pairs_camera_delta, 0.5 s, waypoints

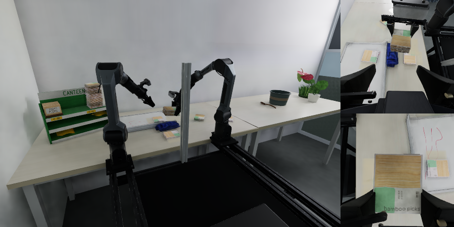R 27 -11 1119, -43 88 20, -30 -34 89, 69. L -124 -71 1049, 61 60 53, 38 36 -85, 99. Camera 519, 1 -93 -36

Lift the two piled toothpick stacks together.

R: position x=+1 y=-5 z=-5 rotation rx=-0.5 ry=-0.4 rz=+0.5 grip=-11 | L: position x=+1 y=+4 z=-2 rotation rx=-0.8 ry=+0.9 rz=-0.2 grip=+1
